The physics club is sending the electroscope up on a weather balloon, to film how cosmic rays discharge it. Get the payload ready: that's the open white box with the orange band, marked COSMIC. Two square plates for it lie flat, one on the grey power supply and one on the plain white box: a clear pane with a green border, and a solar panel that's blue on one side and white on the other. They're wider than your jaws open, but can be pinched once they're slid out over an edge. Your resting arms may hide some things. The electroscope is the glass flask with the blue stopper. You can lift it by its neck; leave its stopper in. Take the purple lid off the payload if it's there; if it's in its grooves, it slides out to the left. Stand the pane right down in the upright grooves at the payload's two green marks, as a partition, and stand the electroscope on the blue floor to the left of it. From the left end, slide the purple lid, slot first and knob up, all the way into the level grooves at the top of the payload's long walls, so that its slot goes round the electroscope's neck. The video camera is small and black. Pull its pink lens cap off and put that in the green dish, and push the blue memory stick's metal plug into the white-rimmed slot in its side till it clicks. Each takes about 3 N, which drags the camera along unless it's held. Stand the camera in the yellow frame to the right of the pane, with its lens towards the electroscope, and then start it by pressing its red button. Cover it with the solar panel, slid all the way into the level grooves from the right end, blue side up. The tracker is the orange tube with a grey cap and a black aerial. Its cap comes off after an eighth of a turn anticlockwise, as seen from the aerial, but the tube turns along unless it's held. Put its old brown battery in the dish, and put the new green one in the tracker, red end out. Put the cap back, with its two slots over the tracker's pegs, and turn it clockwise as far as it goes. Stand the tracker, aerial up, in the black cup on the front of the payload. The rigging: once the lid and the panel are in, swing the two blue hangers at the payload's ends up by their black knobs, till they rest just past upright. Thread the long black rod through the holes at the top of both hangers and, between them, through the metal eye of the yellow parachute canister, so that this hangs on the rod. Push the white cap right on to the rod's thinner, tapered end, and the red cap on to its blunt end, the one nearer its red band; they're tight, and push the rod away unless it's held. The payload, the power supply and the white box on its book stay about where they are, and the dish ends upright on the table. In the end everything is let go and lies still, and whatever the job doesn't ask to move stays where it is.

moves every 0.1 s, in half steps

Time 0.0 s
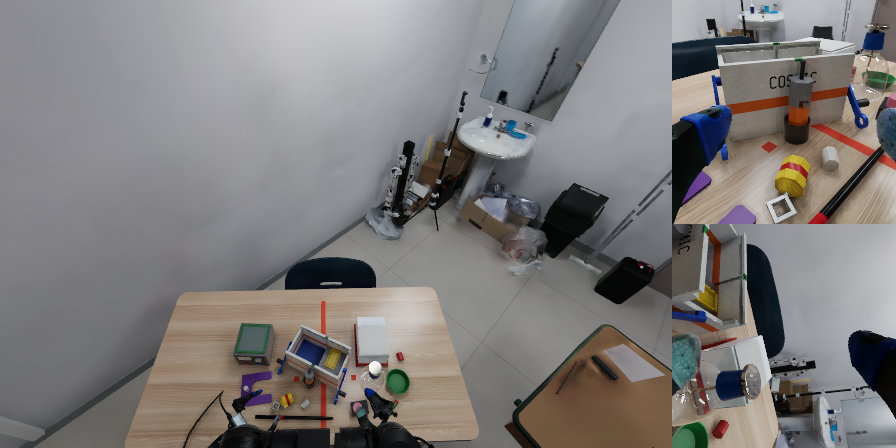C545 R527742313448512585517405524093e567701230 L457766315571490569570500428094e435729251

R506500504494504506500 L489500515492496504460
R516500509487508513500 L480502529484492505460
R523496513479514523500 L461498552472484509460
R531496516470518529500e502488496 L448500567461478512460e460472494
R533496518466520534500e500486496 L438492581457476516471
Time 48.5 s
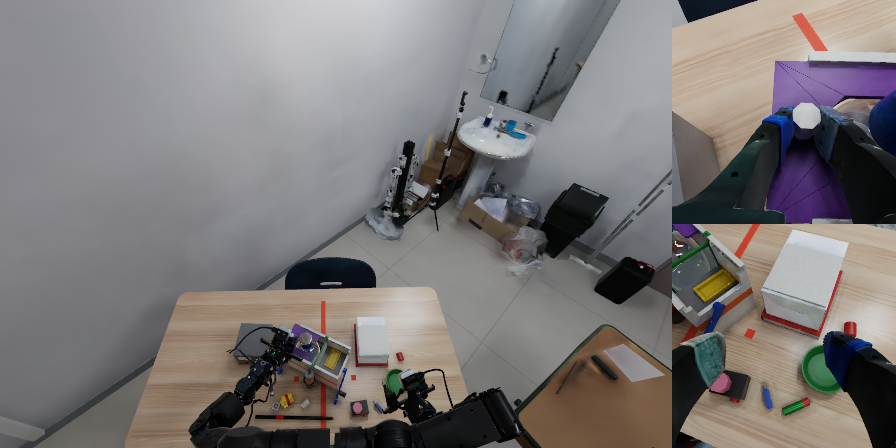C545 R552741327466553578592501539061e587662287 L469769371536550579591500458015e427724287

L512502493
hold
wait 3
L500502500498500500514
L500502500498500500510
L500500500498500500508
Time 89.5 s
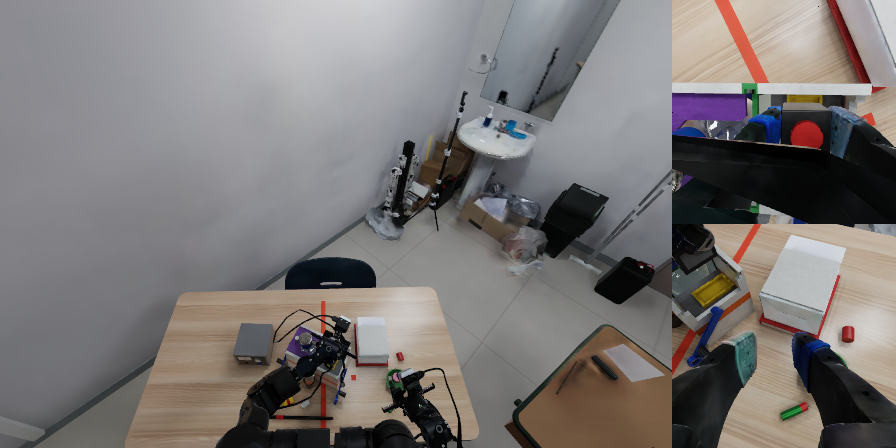C545 R552740328467551579592500539022e562713234 L509760362513587548590511457028e459725307

L500498502
hold
hold
L500512496502498504490
L500526494502496508490
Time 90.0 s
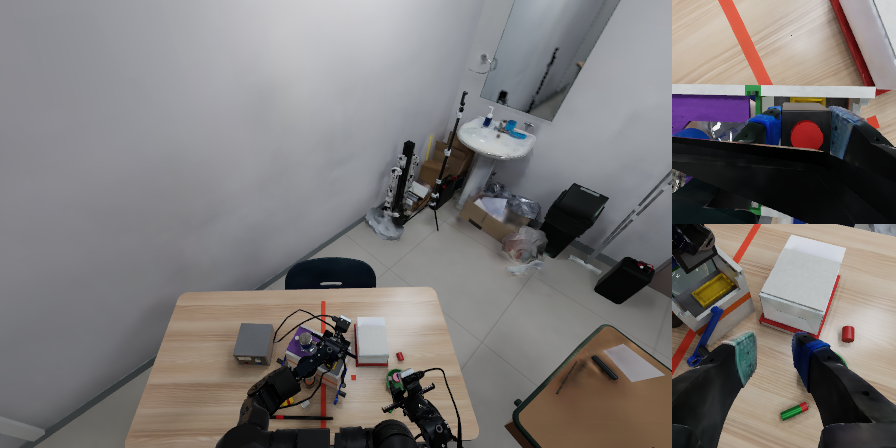C545 R552740328467551579592500539022e562712233 L509761363510586550590513458028e459725307

L504548492500498506490
L504562492
L501566490
L501562490
L503538490
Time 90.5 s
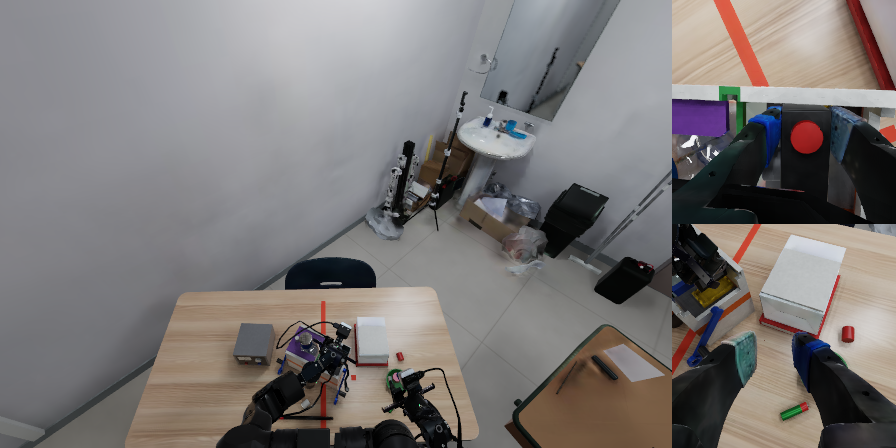C545 R552740328467551579592500539022e562712233 L508773363508586551590516459028e462727304

L503518490
L504504494
L504502496
L504502496
L504502494
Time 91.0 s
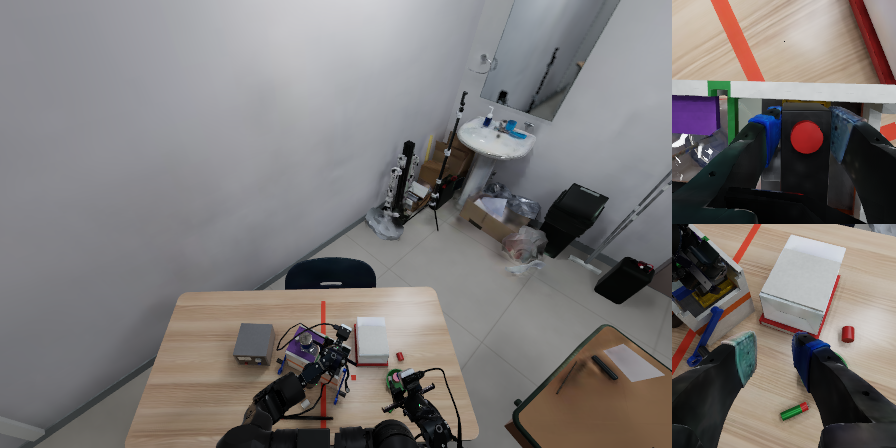C545 R552740328467551579592500539022e562712233 L509774362508586550590515459028e462728304

L502502496
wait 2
L500506496
L500512494500504500490
L500510496
L498506498
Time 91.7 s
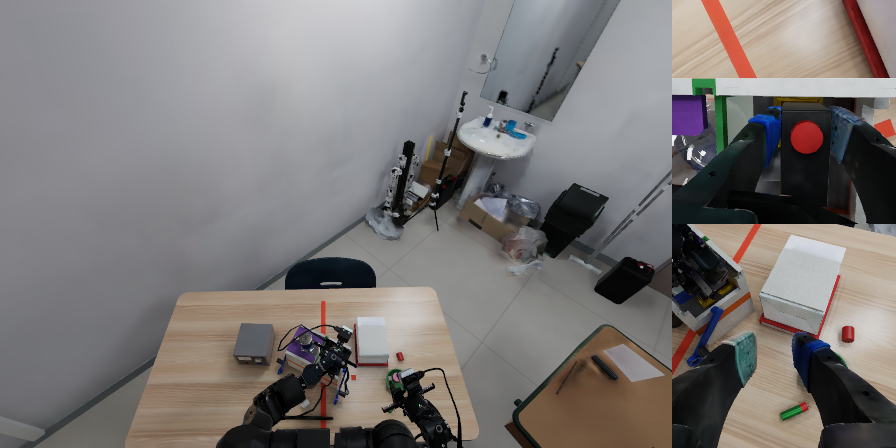C545 R552740328467551579592500539022e562712233 L510776361510586550589515457028e462728303

hold
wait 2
L494502502498496504490
L490502501496494504490
L494500502
L500496502
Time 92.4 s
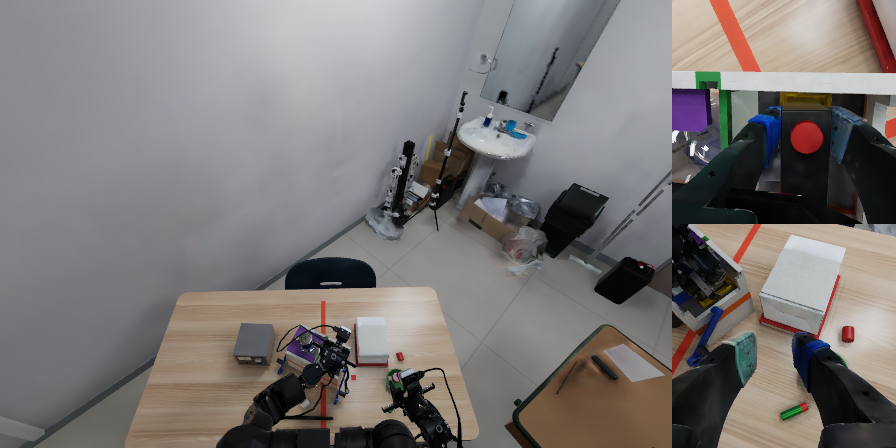C545 R552740328467551579592500539022e562712233 L508777361507587549590516459028e462728303

L502496502
L500496502
L500496504
L500496504
L502496502
L502496502
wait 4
L502502502504500500490
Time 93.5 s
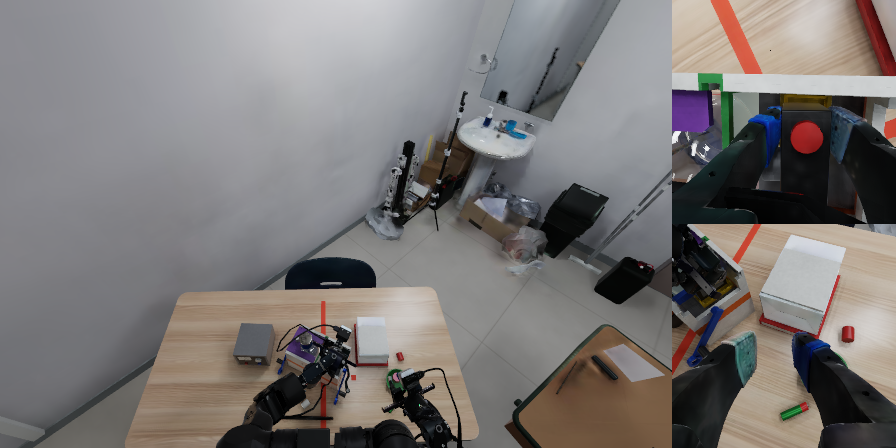C545 R552740328467551579592500539022e562712233 L508776361507587549590516459028e463728303

L506506502506502498490
L504514500
L500520496
L500518494
L498514492
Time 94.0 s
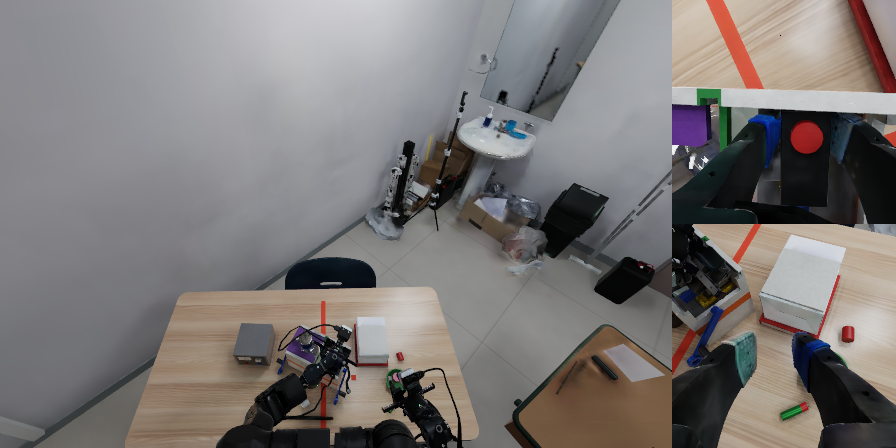C545 R552740328467551579592500539022e562712233 L509777363508585553590517459028e463728303

L500500500500500500490
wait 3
L498502494
L499500490494500502490
L497498488494500502490
L497498490494500502490
L498498494
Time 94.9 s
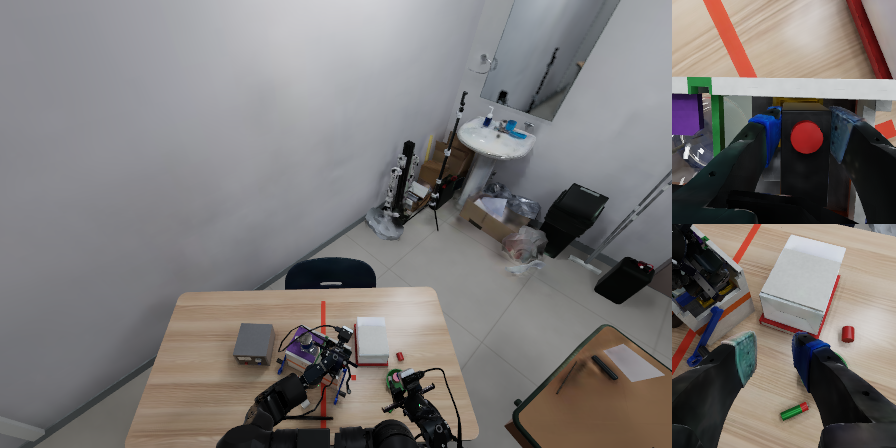C545 R552740328467551579592500539022e562712233 L510776361508587549590515458028e463728303

L496502500
L498506502
L496512502
L496516500
L498516500
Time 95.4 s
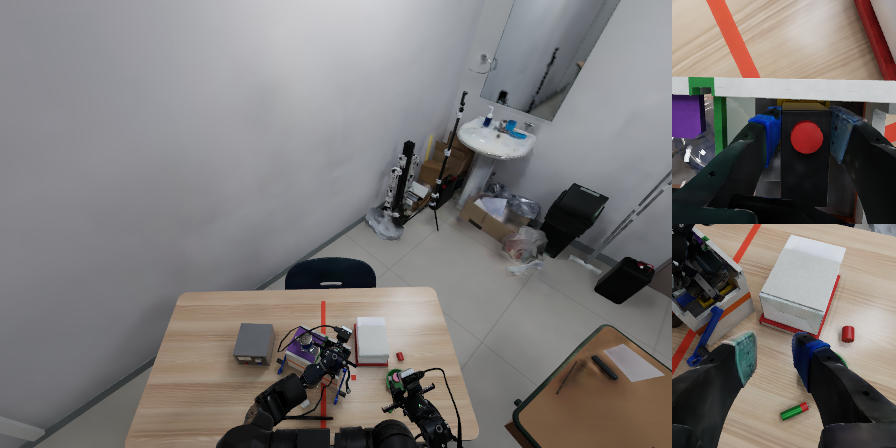C545 R552740328467551579592500539022e562712233 L509778362507587549590516459028e463728303

L500512498
L500506496
L500500500
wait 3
L500502498500500500514
L500502498500500500507
